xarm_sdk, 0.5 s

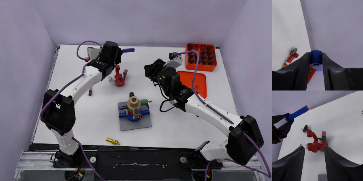R 371 -57 269, 94 28 -21, 10 -79 -60, 34. L 499 103 245, 88 4 -47, 47 -6 88, 20. Camera -166 15 965, 51 0 -86, 0 -100 0
right.set_servo_cartesian([371.3, -56.7, 268.9, -109.4, -50.4, -58.3])
right.set_gripper_position(333)
left.set_servo_cartesian([499.0, 103.2, 245.3, 118.2, -4.3, 90.3])
left.set_gripper_position(196)

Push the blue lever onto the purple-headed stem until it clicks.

right.set_servo_cartesian([391.4, -92.3, 299.3, -96.0, -40.3, -80.3])
right.set_gripper_position(341)
left.set_servo_cartesian([506.9, 31.1, 293.3, 103.7, -1.1, 89.2])
left.set_gripper_position(0)
